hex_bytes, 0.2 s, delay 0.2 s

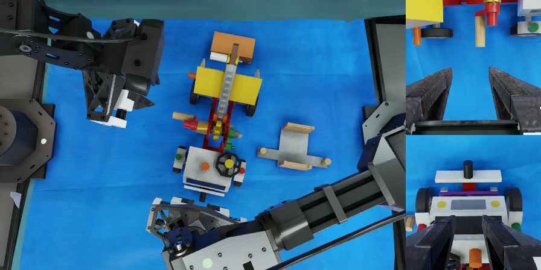R 1 528 -16, 7 96 27, -97 0 22, 24. L -80 438 177, 50 86 -1, -21 11 -97, 34. Camera 657, 1 97 23, 100 -1 0

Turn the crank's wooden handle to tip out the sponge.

7FD7FF7F77F97FD80498480080080080080080073F
